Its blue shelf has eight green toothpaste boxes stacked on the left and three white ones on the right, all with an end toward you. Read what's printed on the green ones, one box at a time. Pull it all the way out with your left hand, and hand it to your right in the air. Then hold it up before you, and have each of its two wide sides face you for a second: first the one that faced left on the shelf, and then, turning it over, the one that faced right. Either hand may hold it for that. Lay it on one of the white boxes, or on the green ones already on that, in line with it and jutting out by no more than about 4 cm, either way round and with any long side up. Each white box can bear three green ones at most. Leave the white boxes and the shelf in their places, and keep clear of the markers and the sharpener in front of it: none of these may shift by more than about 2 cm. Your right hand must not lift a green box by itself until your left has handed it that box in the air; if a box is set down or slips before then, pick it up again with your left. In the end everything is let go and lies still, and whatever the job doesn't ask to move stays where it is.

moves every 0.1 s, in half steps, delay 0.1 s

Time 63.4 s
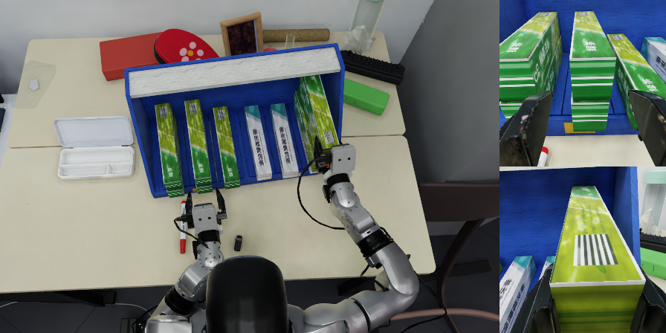C566 R553711365481507598598501519036e578702279 L479729336484511598599500516058e459737258

hold
hold
hold
R503502500 L497506529497500500500
R504506501501500498490 L496510556
R504506501501500498526 L487512570
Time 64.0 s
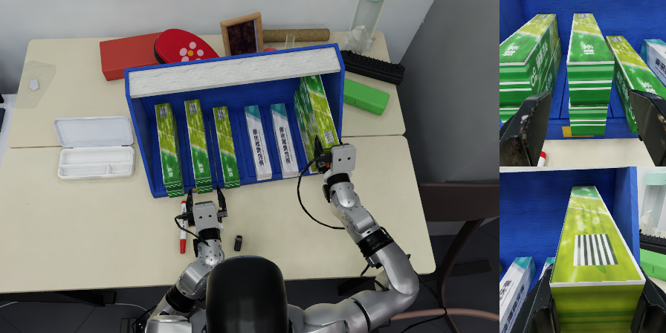C566 R553710365481506598598501519036e578702279 L479729341485511598599500516058e459737261

R503506500501500498526 L481512567
R499512492497498500516 L483508553
R503514484 L486504543
R505512465 L491502524498498499465
R505508453 L493500512498498499465
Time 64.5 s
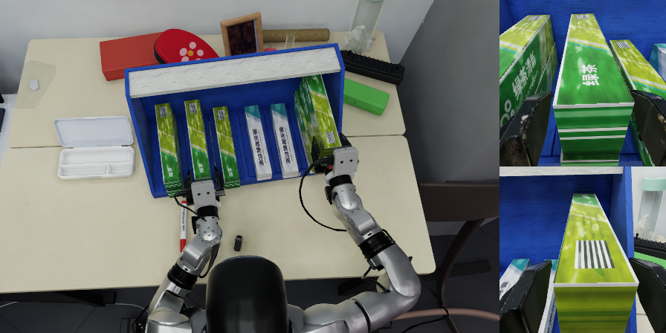C566 R555710362481504598598499519060e580701276 L477730352484512598599501516045e460735269

R504504441 L496498505498498499479
R502498437 L496498505498498499488
R494494444504488498500 L498488496500500500490
R485494452512478495500 L500480490500500500490
R480494458518472491500 L506456474511510506490
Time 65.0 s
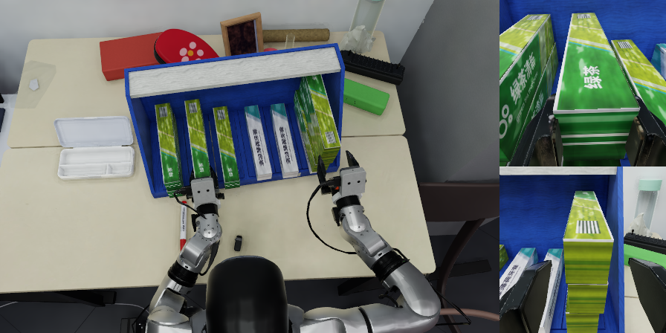C566 R556708350476502597597497524060e584695267 L477730351484514598599501516034e459735269

R479494459520472488500 L509436461521518512490
R484498472514480493500 L508440468521518509490
R484500472512480492500 L518440468522524511490
R484502469514478489500 L516442464523528513490
R484504463517474486500 L517438457526534516490
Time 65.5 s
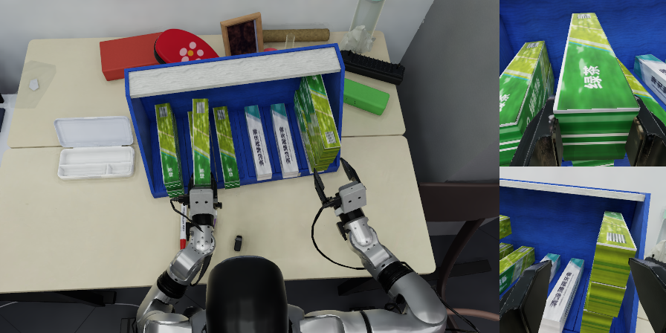C566 R551705343458490590590485540060e585693263 L478721343498503600600510502034e452733265

R481504464517472486500 L520436457527536514490
R479504465516472487500 L517440460526538516490
R479504465516472487500 L513442462524538517490
R479506465516472487500 L506442464524538517490
R479506465516472487500 L504442464522538518490
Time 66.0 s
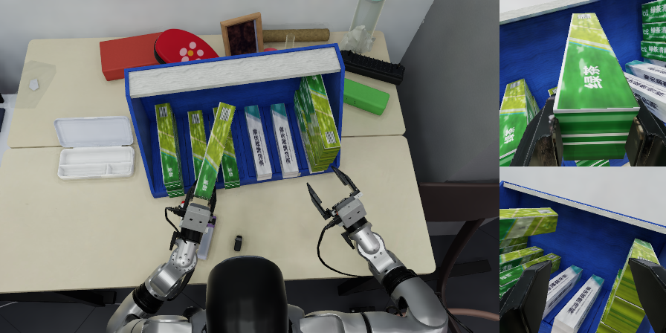C566 R545701336437481575576468556060e585694262 L482713334529492595593525474034e440726257

R478506467514472486500 L499442463520538516490
R480508468513472487500 L496440463519536518490e462454471
R478506469513472487500 L494440464520536519490
R478506469513472487500 L491440464519536521490
R480506471513472487500 L486444463518536522490
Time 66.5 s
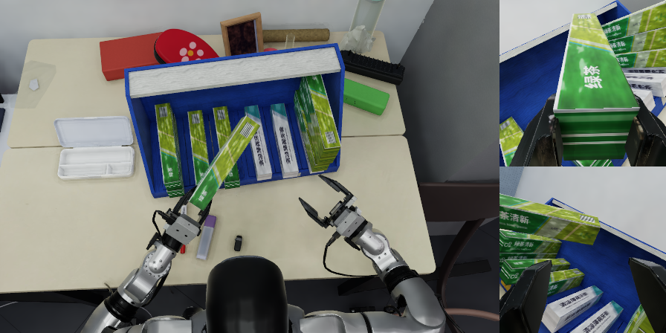C566 R538699328419478554557451566060e585696263 L482706325557491581576543451034e431716251

R482506472513472487500 L482446465518534522490
R480506474513472487500 L482446462519534521490
R480506474510472488500 L480448461518532522490
R481508476509472486500 L482454459519532524490
R482508478507472488500 L482456459519532524490
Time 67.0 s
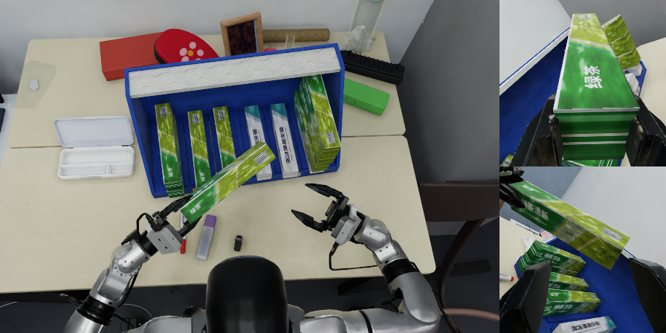C566 R531696321406482528533434568060e584699266 L480700315579499562550559437034e427707246

R482508480508472491500e490524518 L482460459519532524490
R482508480506472489500e490524518 L480466461517530524490
R490506490502482494500 L485470475511518514490
R492504494501486493500 L487474479511516512490
R489506494499484494500 L488478480511516512490
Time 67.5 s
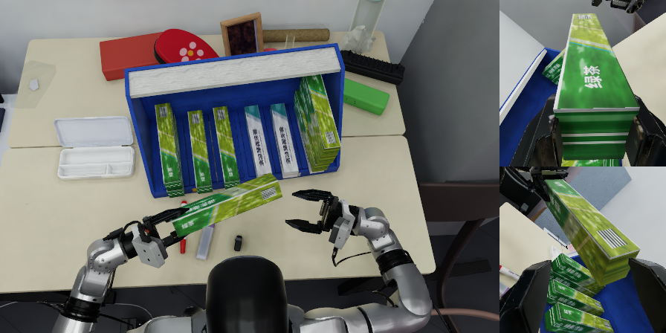C566 R526696316401489507513425565060e582702270 L478696307590509543525571434034e426703246

R489506494501484496500 L487478481511516512490
R493510496497488497500 L487478487509510508490
R494510495495490496500 L488478490509510508490
R491508495497488497500 L489478491509510508490
R489508494497486497500 L490480490509512508490
